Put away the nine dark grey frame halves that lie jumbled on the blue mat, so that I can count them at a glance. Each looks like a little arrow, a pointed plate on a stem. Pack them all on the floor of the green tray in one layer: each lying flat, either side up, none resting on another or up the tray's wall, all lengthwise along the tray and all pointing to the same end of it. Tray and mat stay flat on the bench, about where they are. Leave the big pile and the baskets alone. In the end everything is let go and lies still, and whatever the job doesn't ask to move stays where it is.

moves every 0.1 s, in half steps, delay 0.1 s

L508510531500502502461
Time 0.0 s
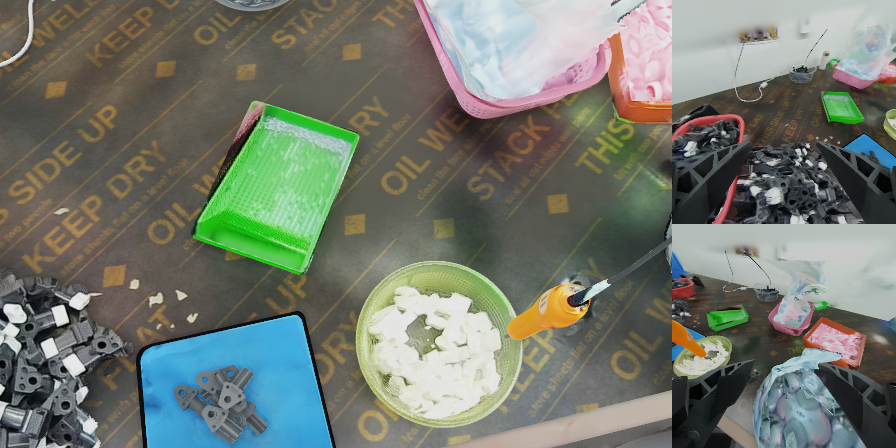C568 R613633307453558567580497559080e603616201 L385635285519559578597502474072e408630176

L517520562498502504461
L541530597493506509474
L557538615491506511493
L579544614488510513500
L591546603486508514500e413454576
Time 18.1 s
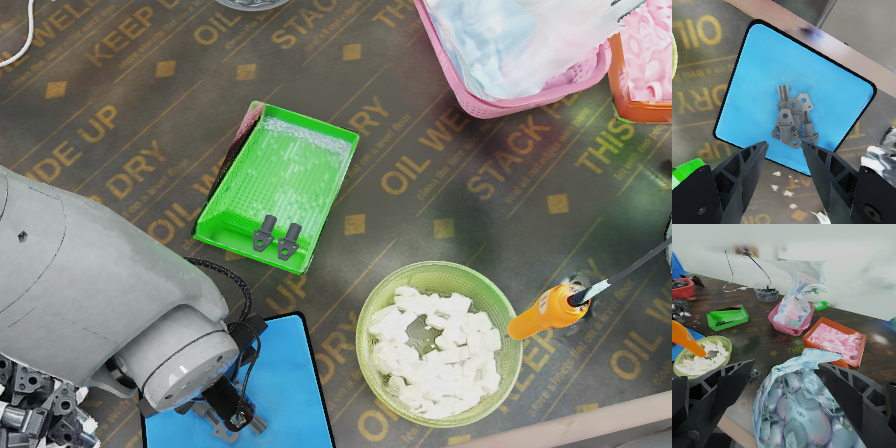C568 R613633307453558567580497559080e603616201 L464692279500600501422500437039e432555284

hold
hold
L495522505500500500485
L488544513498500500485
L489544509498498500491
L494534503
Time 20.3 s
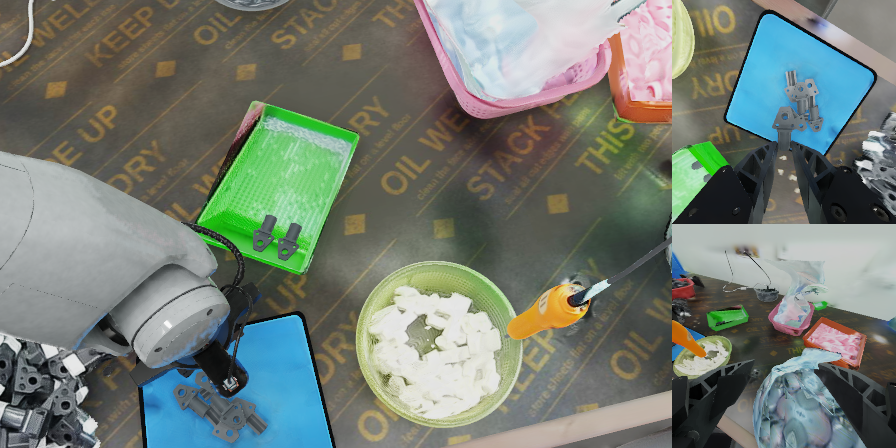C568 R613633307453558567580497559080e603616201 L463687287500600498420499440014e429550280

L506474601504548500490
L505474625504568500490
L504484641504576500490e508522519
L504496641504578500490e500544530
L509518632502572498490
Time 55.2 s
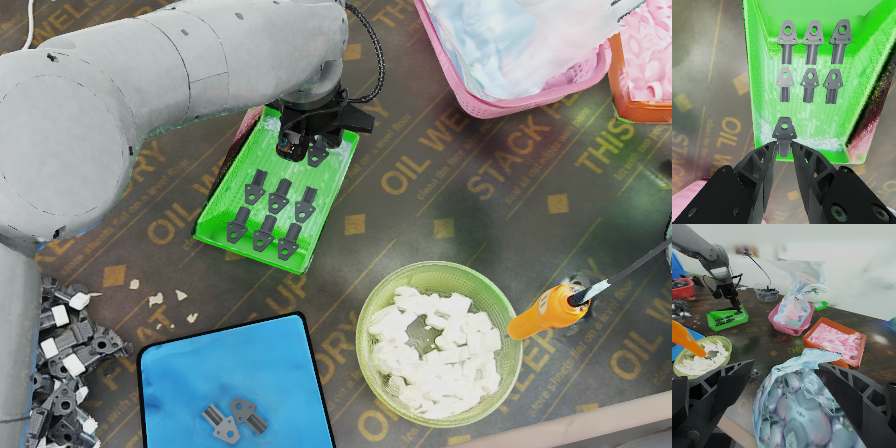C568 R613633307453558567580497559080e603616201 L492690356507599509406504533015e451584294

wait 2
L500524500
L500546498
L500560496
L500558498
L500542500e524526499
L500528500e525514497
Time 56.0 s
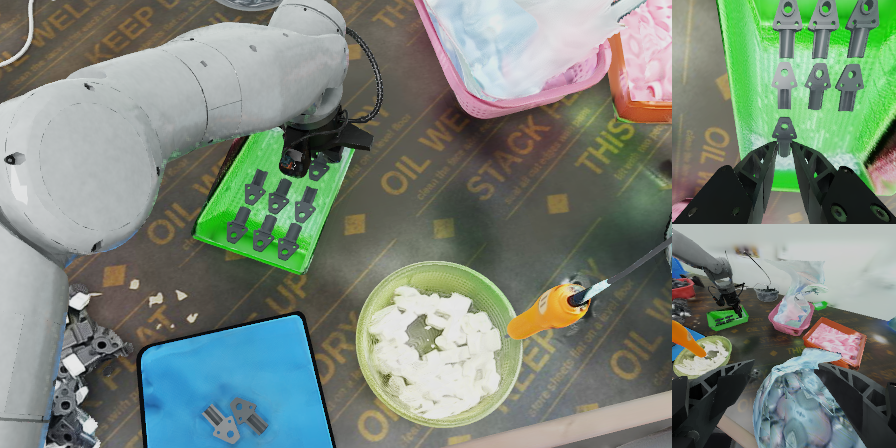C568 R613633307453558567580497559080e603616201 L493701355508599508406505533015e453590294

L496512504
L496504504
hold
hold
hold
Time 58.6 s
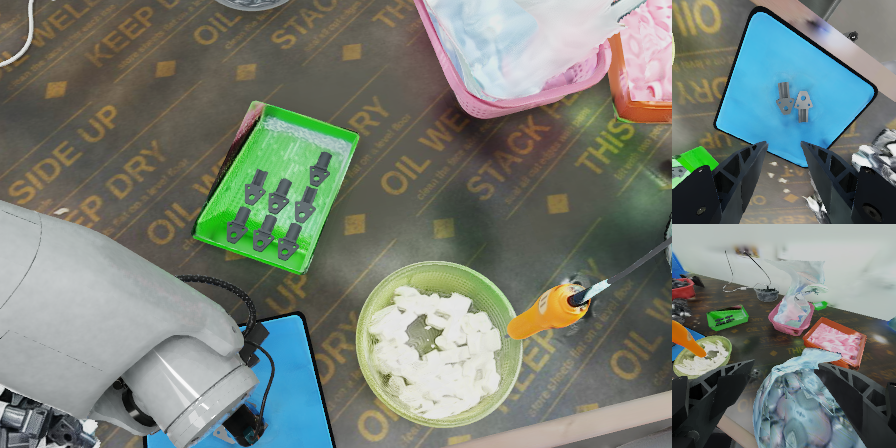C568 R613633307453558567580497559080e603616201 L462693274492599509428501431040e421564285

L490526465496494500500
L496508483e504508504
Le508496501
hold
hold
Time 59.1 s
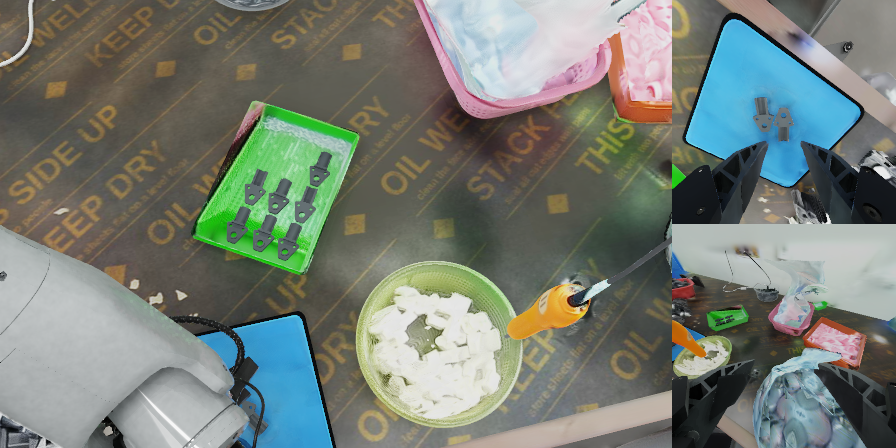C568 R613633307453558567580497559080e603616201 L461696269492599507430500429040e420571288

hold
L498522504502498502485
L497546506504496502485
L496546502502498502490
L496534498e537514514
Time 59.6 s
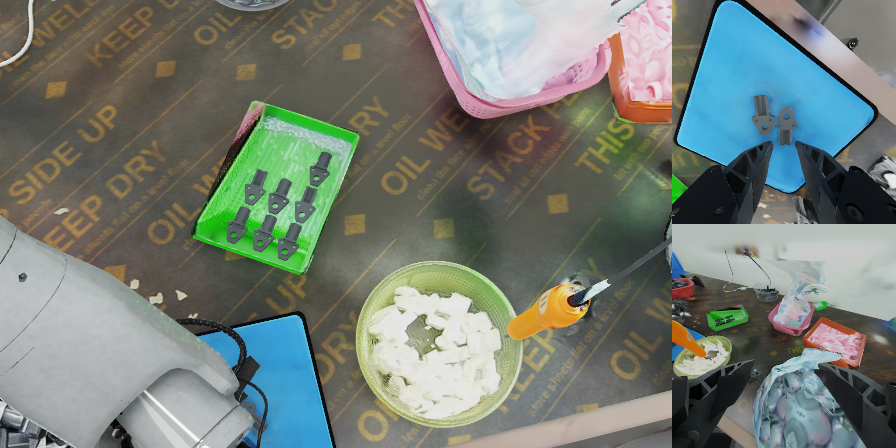C568 R613633307453558567580497559080e603616201 L461703270491599509431500427025e423575289

L498516500500500500482e533496510
L496504504500500502483
L498500504500500502491
L500500502500500500494
L500500502502500500494
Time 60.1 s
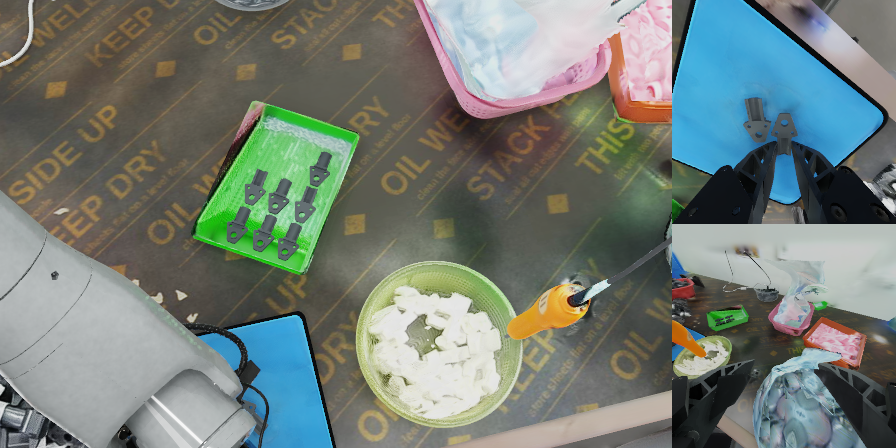C568 R613633307453558567580497559080e603616201 L460704270491599508431500428015e426576291

L500500502500500500494
L500484500
L500468500
L503440510
L506422517e500406466
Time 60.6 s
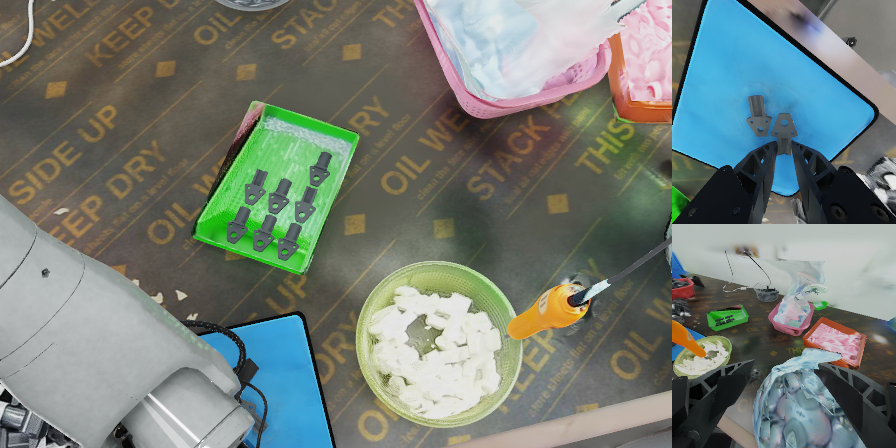C568 R613633307453558567580497559080e603616201 L460696270490599507431498427015e426569288

L510434531e508416469
L509456539
L507478527
L504492515
hold
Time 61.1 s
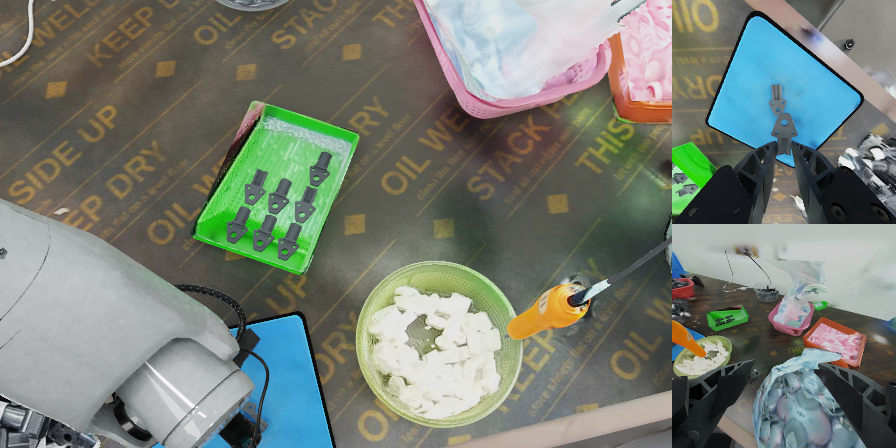C568 R613633307453558567580497559080e603616201 L462689275491599508431500428015e427557283

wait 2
L507494525500506500490
L512488550500514500490
L521480593502526498490
L526478618502536498490
L527478634504544500490
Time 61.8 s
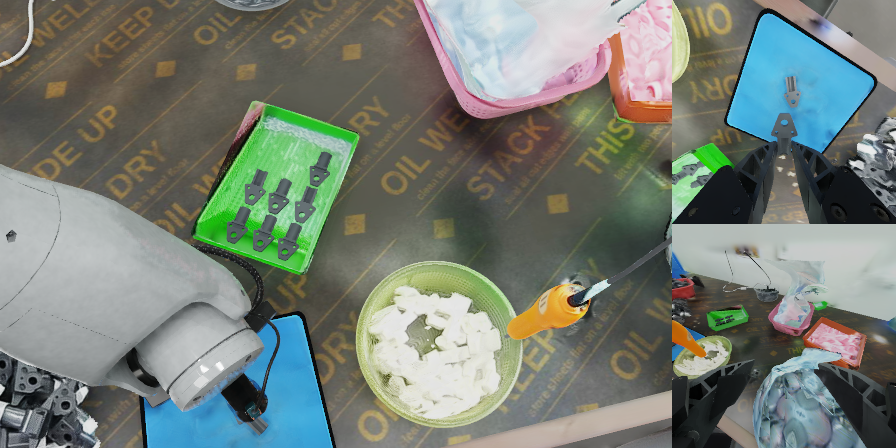C568 R613633307453558567580497559080e603616201 L467686290494600508419500442015e431553282

L527482634504548500490e518500504
L529486634504552500490e511516511
L531492631502552498490
L531498629502552498490
L529502628504552500490
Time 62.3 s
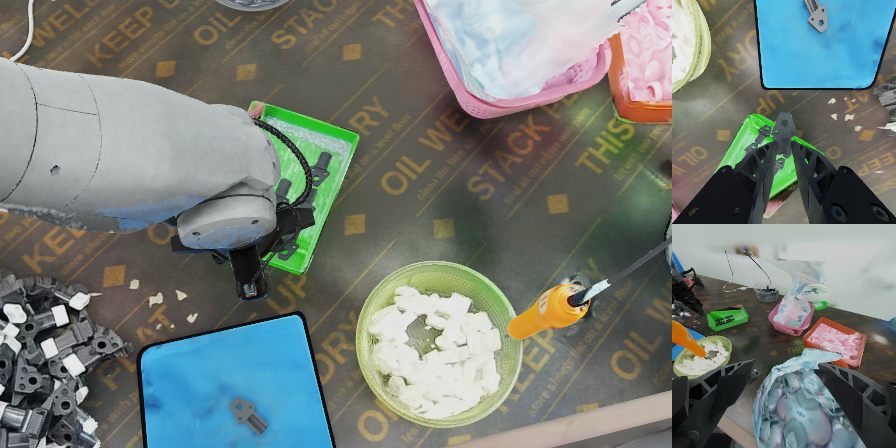C568 R613633307453558567580497559080e603616201 L474683322499599511401501487015e437556285

L529510628504550500490
L531516627504548500490e520574537
L528524624504540500490e522588537
L533530617502534498490
L526528590502520498490
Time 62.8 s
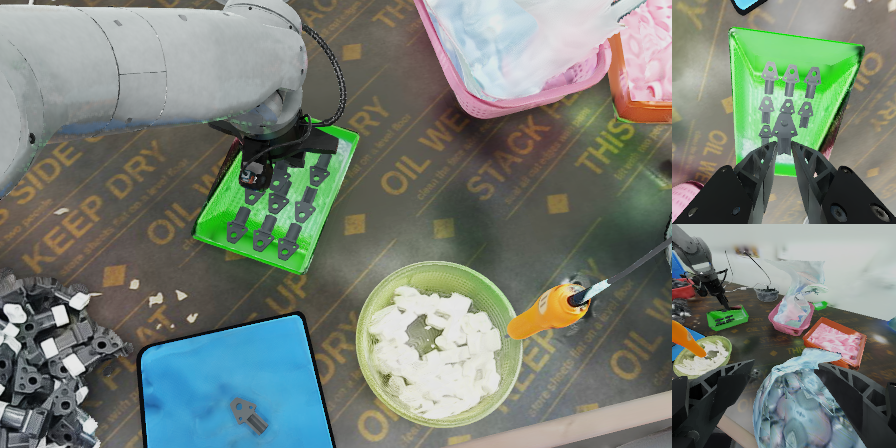C568 R613633307453558567580497559080e603616201 L482686352504599512405500530015e443570292

L517524564502508498490
L504514531
L501506510
hold
hold
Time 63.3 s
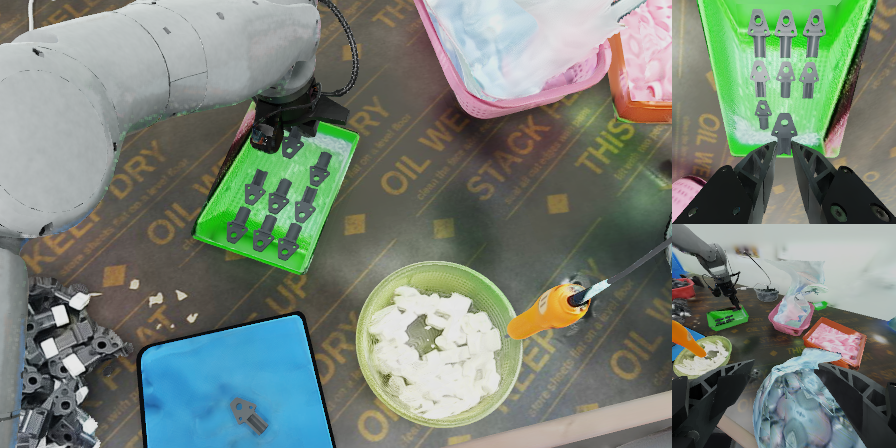C568 R613633307453558567580497559080e603616201 L484689360505599513406500533015e448582294

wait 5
L498524500
L498546502
L498560498
L500558500
L500542500e522530499
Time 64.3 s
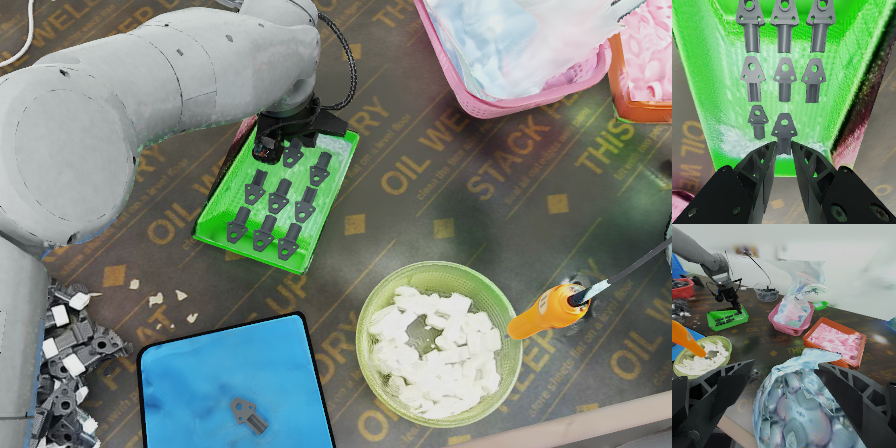C568 R613633307453558567580497559080e603616201 L484700360505599513406500533015e450587295

L500528500e522516499
L496512504
L496504502
hold
hold
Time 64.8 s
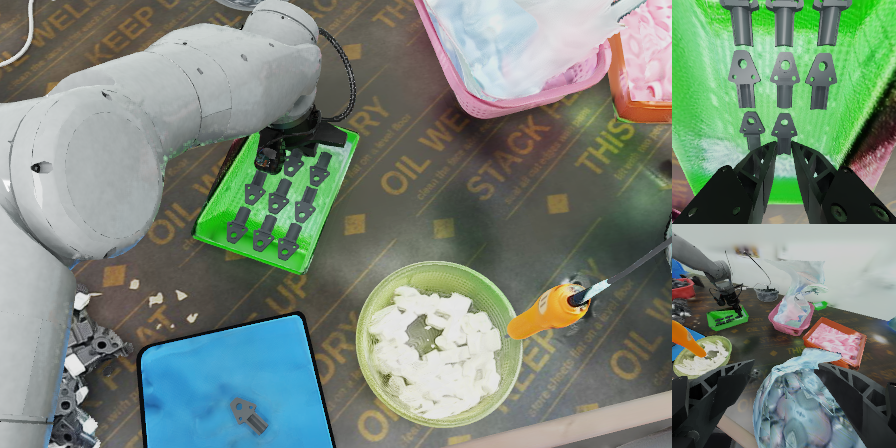C568 R613633307453558567580497559080e603616201 L484703360505599513406500533015e452589294

L500500500500500500514
L500498500500500500510
L500476500500500500507
L500454500
L497414490500512500500
L493386473500524502500
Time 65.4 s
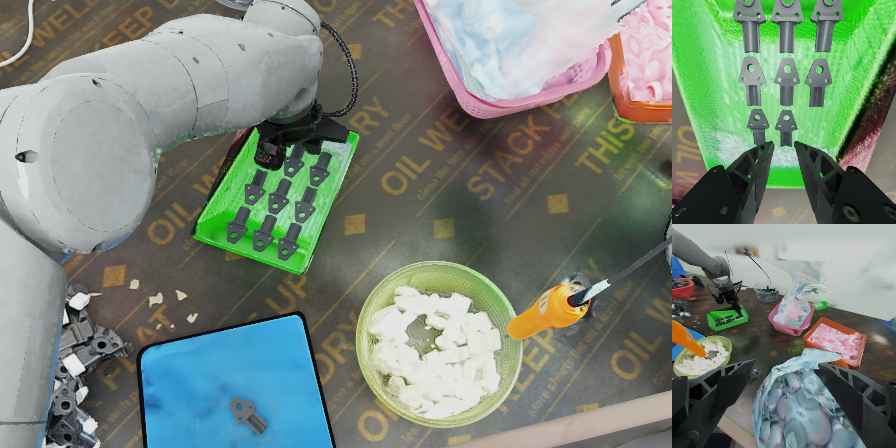C568 R613633307453558567580497559080e603616201 L484695359505599512407500537024e451581293

L488410428500546504500e477374471
L485450386497564506500e472388464
L479488353493576507500
L483496355494580503500
L485502351492586501500
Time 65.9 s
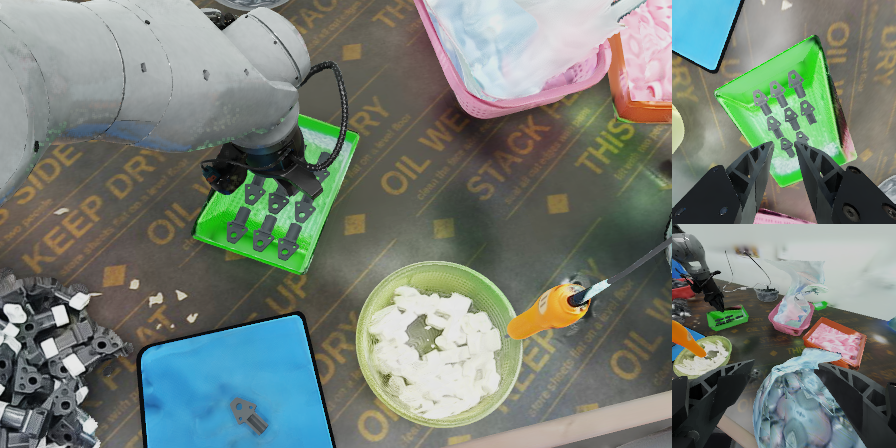C568 R613633307453558567580497559080e603616201 L481684329507600506450498587024e444557286

L483502353494590501500
L479504355494590499500e479458473
L479504353494588497500e485464474
L483508353495584495500
L483512355496582496500
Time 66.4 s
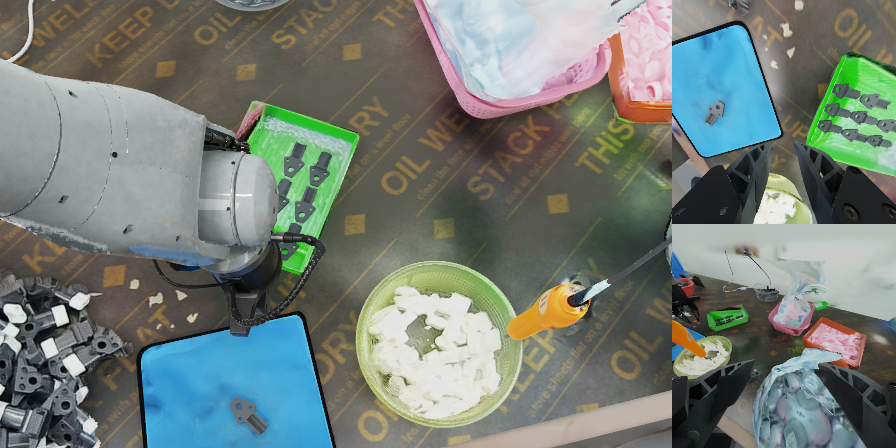C568 R613633307453558567580497559080e603616201 L477685296510599497521501598024e443550282

L482530361496572496500
L481548367496564496500
L486550400496542496500
L488546428496522498500
L494526467498508500500
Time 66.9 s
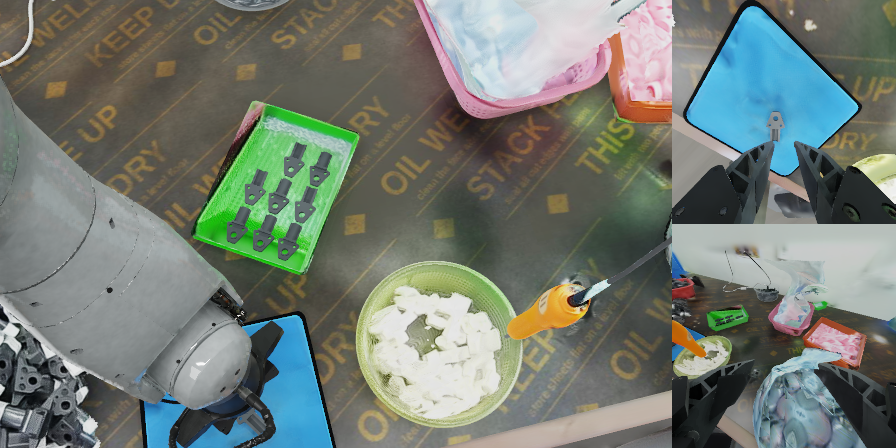C568 R613633307453558567580497559080e603616201 L473696269511599492564499577024e448552284

L498510484
hold
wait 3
L502522498
L504542496
L503542494
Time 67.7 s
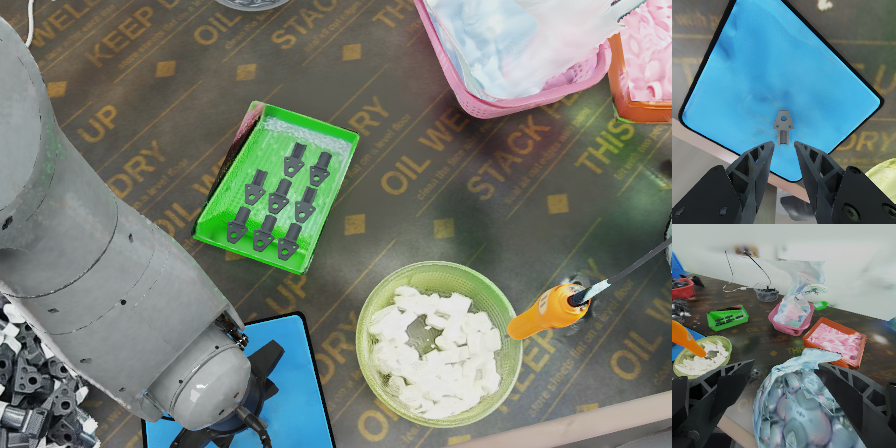C568 R613633307453558567580497559080e603616201 L474701268511599491564500576024e450558287

L502532496
L500516498500502500484e489520511
L500506500500502500484e487508505
L502500500500498498491
L502498500500500498494
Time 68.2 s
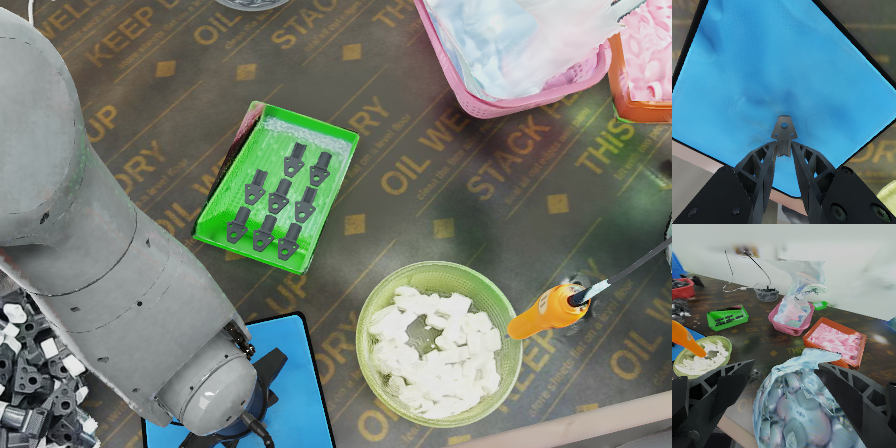C568 R613633307453558567580497559080e603616201 L474704268510599491565500576015e450563289

L502498500500500500494
L500500500500500500494
L500484500
L500466500
L503438510
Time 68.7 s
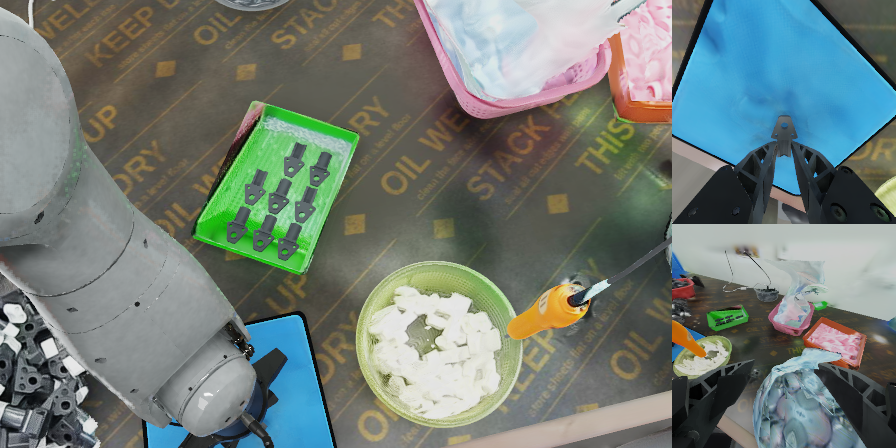C568 R613633307453558567580497559080e603616201 L473701267510599491565500576015e449559287

L502420518
L502434532
L504456539
L503480527
L502492514
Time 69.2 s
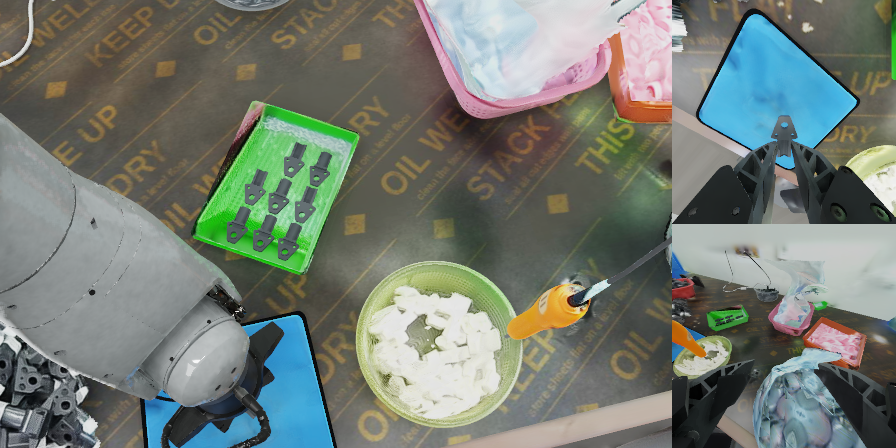C568 R613633307453558567580497559080e603616201 L474689273510599491565500576015e446547280

L502498502
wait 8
L501494528500488502490
L500488554500476504490
L502482599504452504490
L504480623503434506490
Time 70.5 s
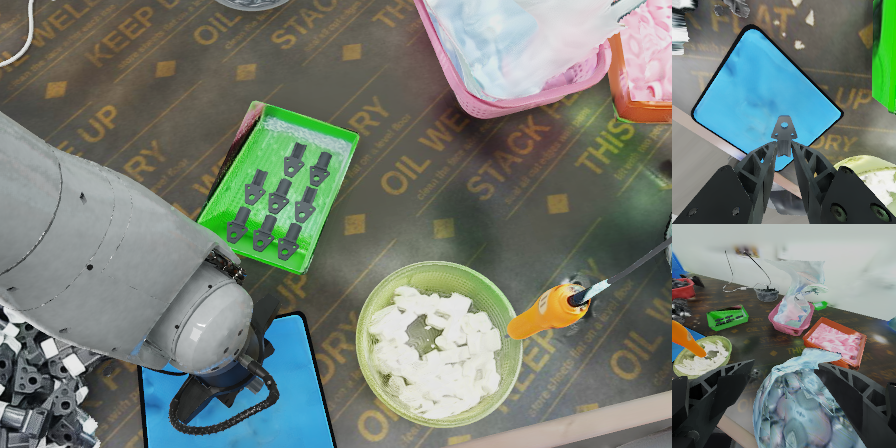C568 R613633307453558567580497559080e603616201 L474687282509599492550502587015e443547280

L504480637505422507490
L504484635505416507490
L505490631505412505490
L505496627506412503490
L503502627508412501490
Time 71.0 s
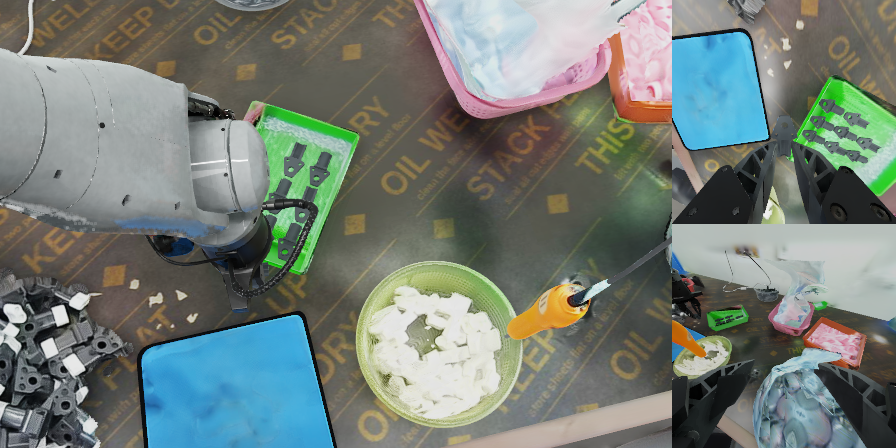C568 R613633307453558567580497559080e603616201 L474683319505600503467499594015e440553284

L503506629508412499490
L503512629506414497490
L503518631508416497490
L503526627508426497490
L504532623506436497490
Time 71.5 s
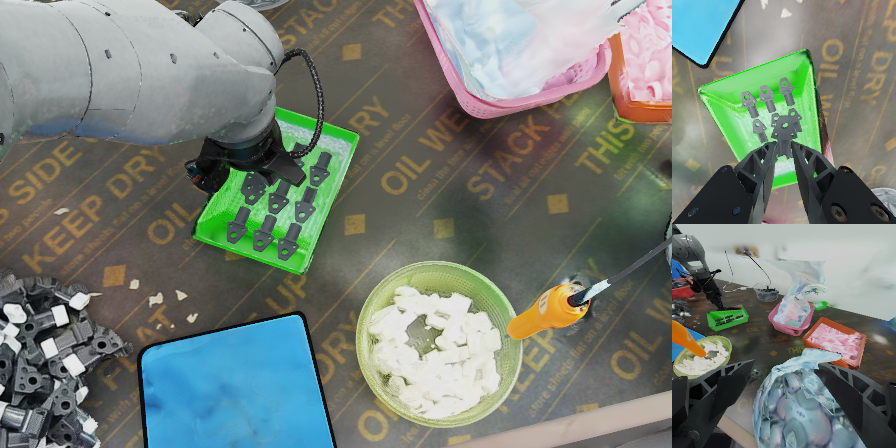C568 R613633307453558567580497559080e603616201 L475686352502599513411496546015e443567290

L501530595504460498490
L500526566502480498490
L500516530500492500490
L501508508
L502504498
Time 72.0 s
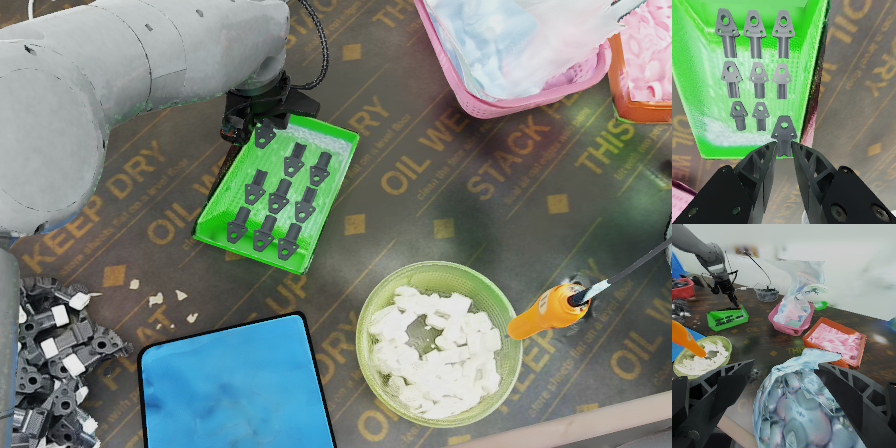C568 R613633307453558567580497559080e603616201 L475689363502599515406497533015e447579294

L500504498
L500504496
L500504496
L500504496
L500504496
L500504496
L500504496
L500504496
L500504496
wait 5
L500524500
L500546500
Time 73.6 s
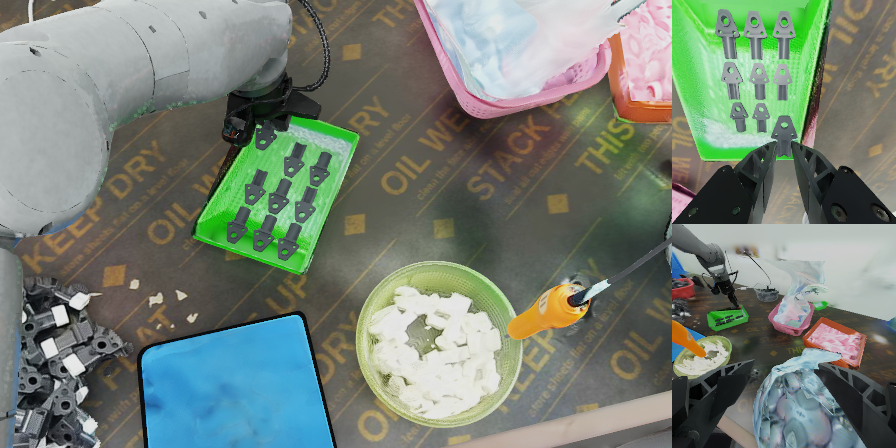C568 R613633307453558567580497559080e603616201 L475691363501599515406496533015e448581294

L500560498
L500558498
L500542500
L500528500e518518500
L500510502e516504500
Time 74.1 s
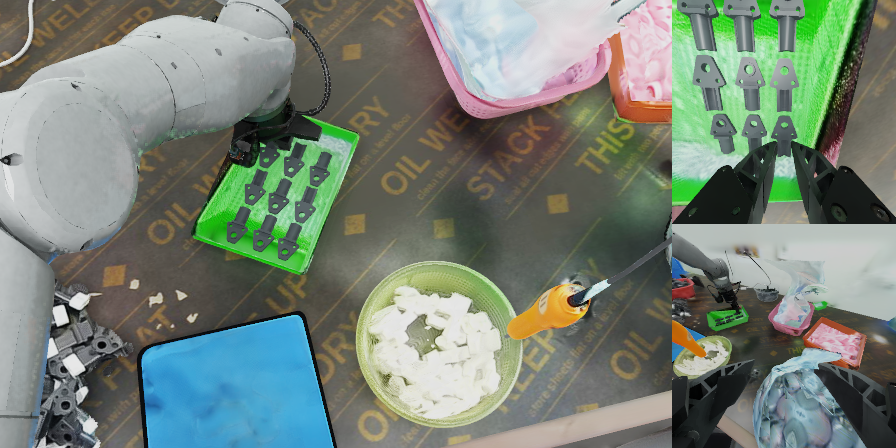C568 R613633307453558567580497559080e603616201 L475703363502599514405497532015e449589295

L496502502
L498498504
L500498504
hold
hold
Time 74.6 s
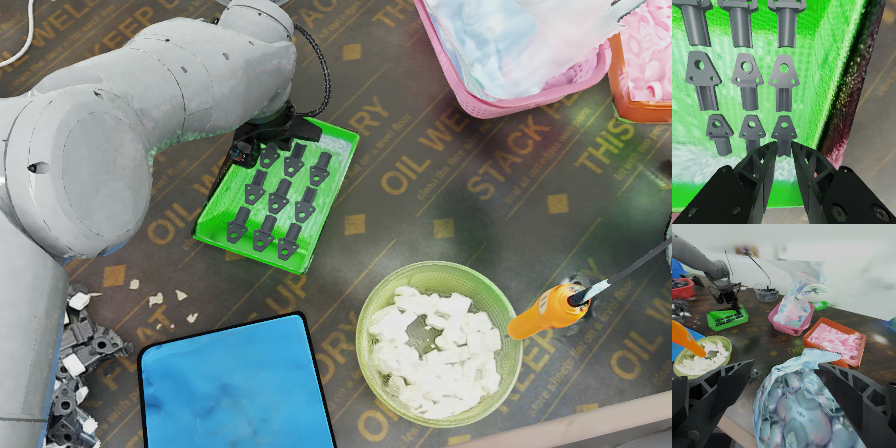C568 R613633307453558567580497559080e603616201 L475703363501599514406496533015e451590295

hold
hold
L500498500500502500514
L500500500500502500510
L498500500500500500507
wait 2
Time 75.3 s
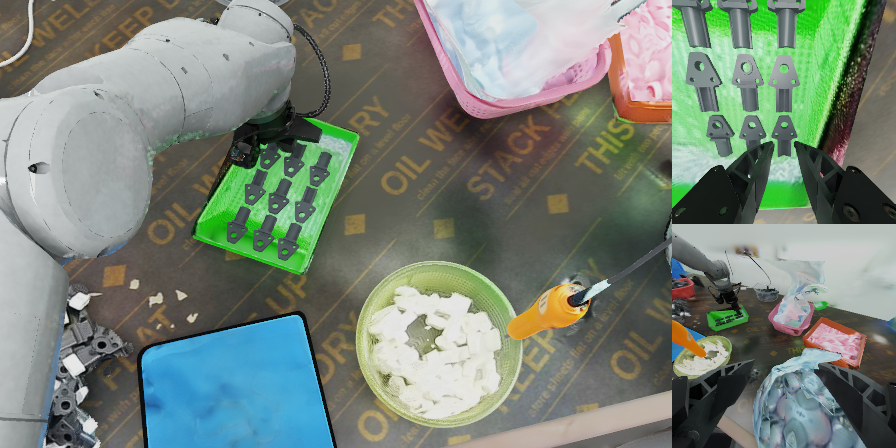C568 R613633307453558567580497559080e603616201 L475703363501599514406497533024e451588294

hold
L500480500
L500462502
L500422504
L498396500498500500500
L503384472492500501540
L507390444488500501540
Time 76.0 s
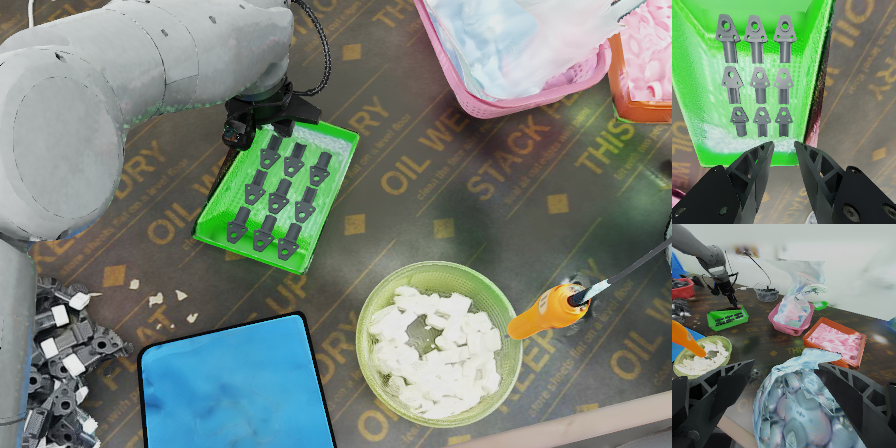C568 R613633307453558567580497559080e603616201 L475683358501600509406498533046e449572292

L512416413486500500540
L512438397486500502523
L511460409490502501511
L505470436494502501500
L502484468
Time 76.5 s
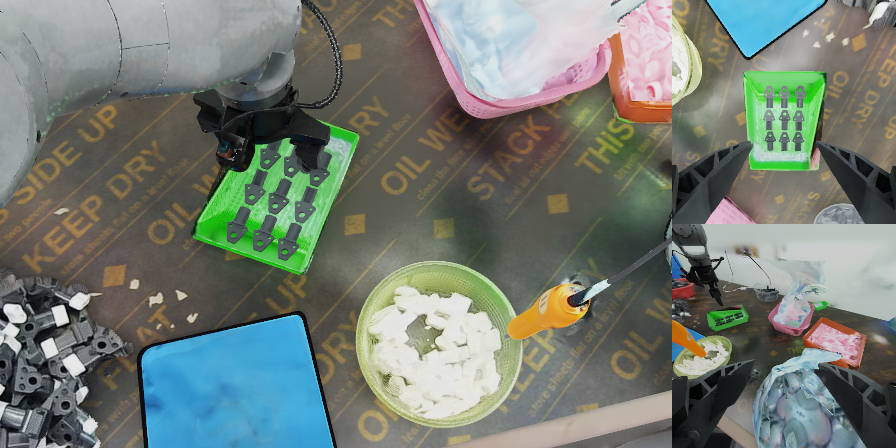C568 R613633307453558567580497559080e603616201 L478671339500600500406500533078e448556286

L501494490
hold
hold
hold
hold
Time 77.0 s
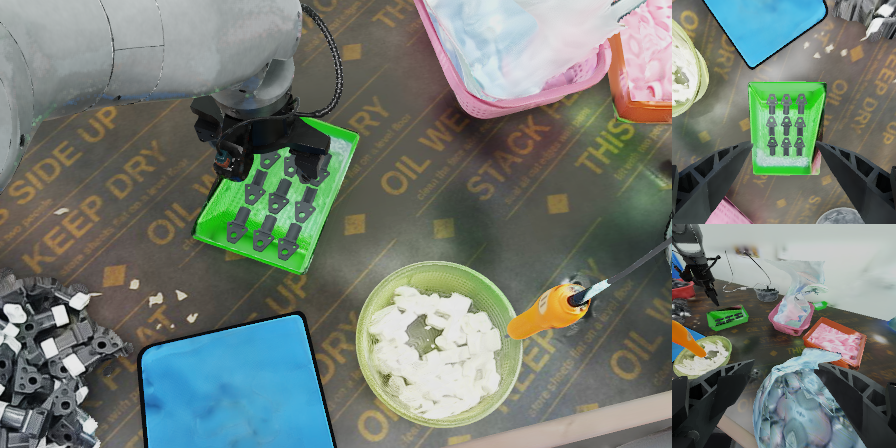C568 R613633307453558567580497559080e603616201 L478671337500600499406500533078e448554285

hold
hold
hold
hold
hold
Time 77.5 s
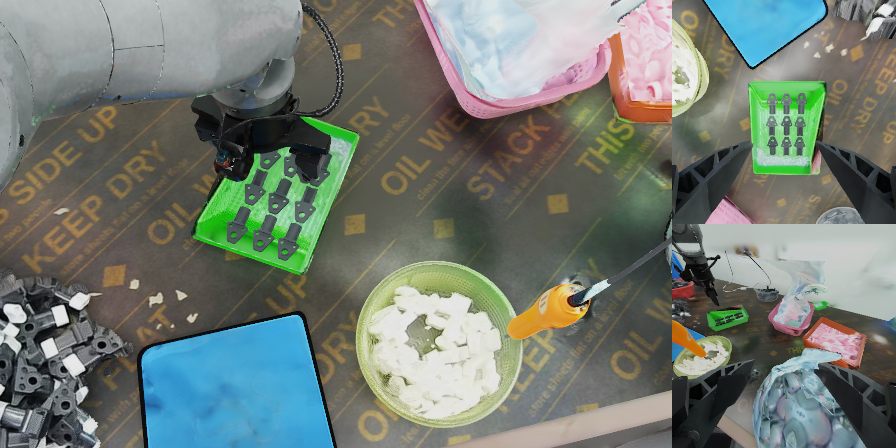C568 R613633307453558567580497559080e603616201 L478671337500600499406500534078e448554285

hold
hold
hold
hold
hold
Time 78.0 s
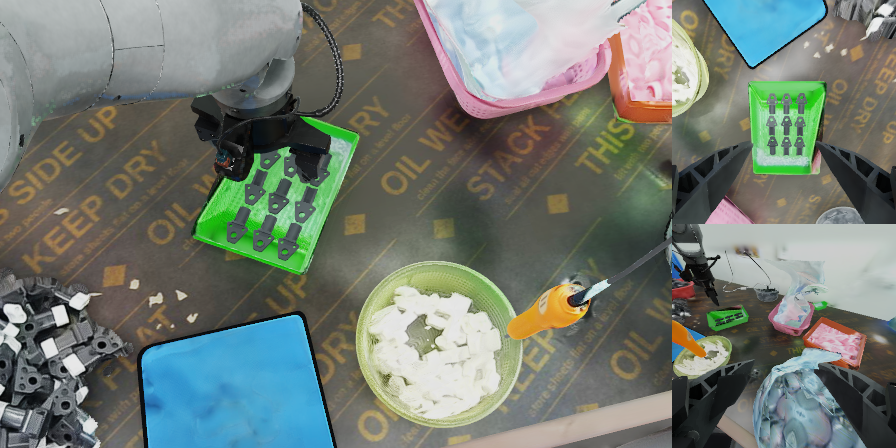C568 R613633307453558567580497559080e603616201 L478671337500600499406500534078e448554285

done
